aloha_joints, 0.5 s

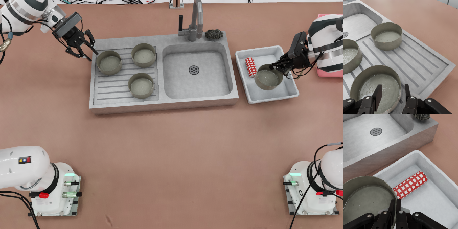R joints 1 5 2 -146 75 147 -125, 487 -423 127, 27 54 -80, 89 -45 0, 7. L joints 9 27 -10 -105 -31 100 141, 517 388 177, -42 -58 -70, -80 60 -2, 41. Camera -99 33 1037, 36 1 -93, 0 -100 -1
[0.158, 0.471, -0.175, -1.832, -0.535, 1.745, 2.463, 0.46, 0.020, 0.086, 0.043, -2.541, 1.302, 2.572, -2.189, 0.08]

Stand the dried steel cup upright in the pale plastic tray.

[0.156, 0.494, -0.168, -1.800, -0.490, 1.722, 2.465, 0.46, 0.020, 0.086, 0.044, -2.541, 1.302, 2.572, -2.189, 0.00]
